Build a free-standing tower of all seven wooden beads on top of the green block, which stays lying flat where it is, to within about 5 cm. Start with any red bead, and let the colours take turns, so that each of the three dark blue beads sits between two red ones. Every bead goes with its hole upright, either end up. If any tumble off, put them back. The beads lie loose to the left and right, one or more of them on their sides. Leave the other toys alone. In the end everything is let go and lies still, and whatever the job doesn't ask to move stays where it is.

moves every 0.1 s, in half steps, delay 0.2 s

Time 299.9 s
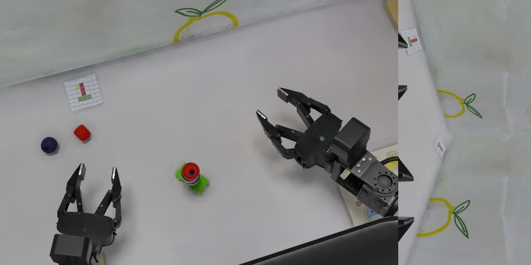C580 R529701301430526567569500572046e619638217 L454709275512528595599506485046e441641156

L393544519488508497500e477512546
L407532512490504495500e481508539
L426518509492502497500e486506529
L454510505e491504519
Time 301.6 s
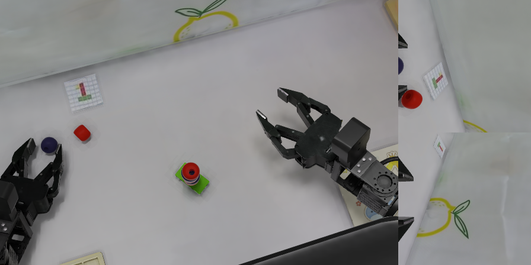C580 R529701301430526567569500572046e619638217 L430726287518539590598501480046e439648176

L500508502
L502504502
hold
hold
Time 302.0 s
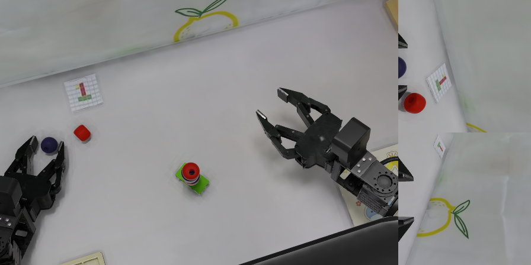C580 R529701301430526567569500572046e619638217 L430728288518539590598501480046e440649180

hold
hold
L502500500500500500460
L500498500500500500460
L500498500500500500464
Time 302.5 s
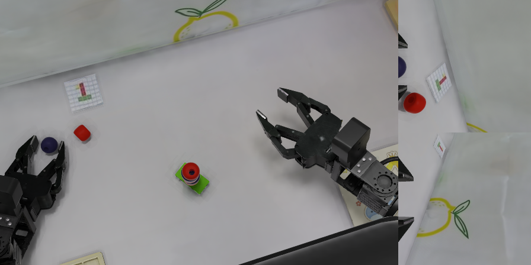C580 R529701301430526567569500572046e619638217 L431728288518539590598501480035e440649180

L500500500500500500471
L500500498500500500471
L500500498500500500471
L500488500
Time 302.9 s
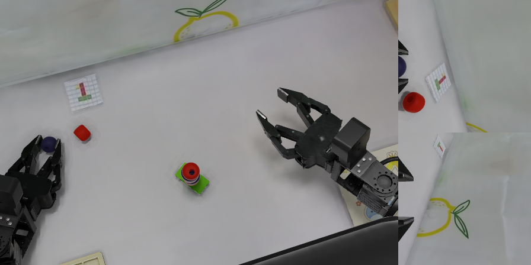C580 R529701301430526567569500572046e619638217 L431728288518539590598501480029e440649179

L498474500
L500448500496498500490
L504432498492498501490
L528420492484498503490
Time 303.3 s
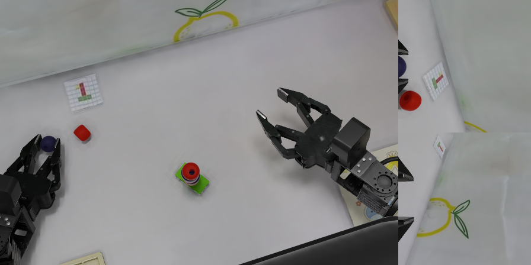C580 R529701301430526567569500572046e619638217 L431724288517541589598500481029e438647174

L545424485476494506490
L575418481472494504490
L589420476472494504490
L603422475472496504490
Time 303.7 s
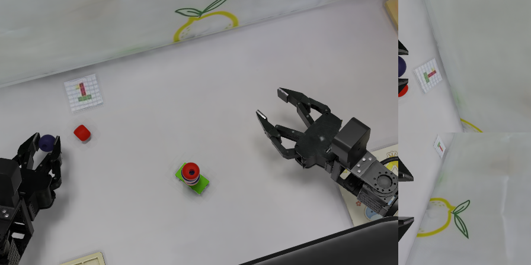C580 R529701301430526567569500572046e619638217 L438710285511557582599500486029e434642163

L610430473472496504490
L621436474472498502490
L623442474474498500490
L619450478476496500490
